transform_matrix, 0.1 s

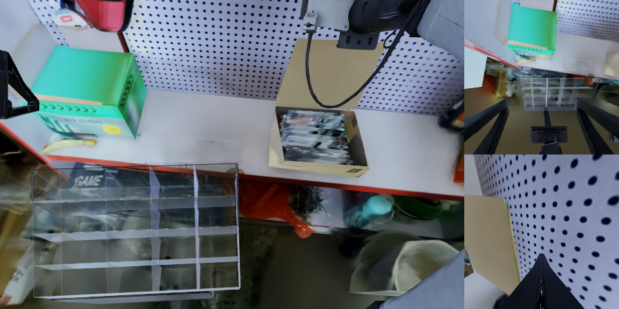R 527 -240 253, 79 0 -61, 61 -7 79, 0. L 279 275 312, 45 0 -89, 1 -100 1, 98. Camera 56 -3 550, 51 -4 -86, -5 -100 2
right matrix: 0.045 0.611 0.790 0.527 0.997 -0.073 -0.001 -0.240 0.058 0.788 -0.613 0.253; gripper: 0.000
left matrix: 0.893 0.014 0.451 0.279 0.017 -1.000 -0.004 0.275 0.450 0.011 -0.893 0.312; gripper: 0.098

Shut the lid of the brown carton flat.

right matrix: 0.048 0.644 0.764 0.520 0.997 -0.081 0.006 -0.239 0.066 0.761 -0.645 0.242
left matrix: 0.892 0.013 0.451 0.279 0.017 -1.000 -0.004 0.275 0.451 0.011 -0.892 0.312
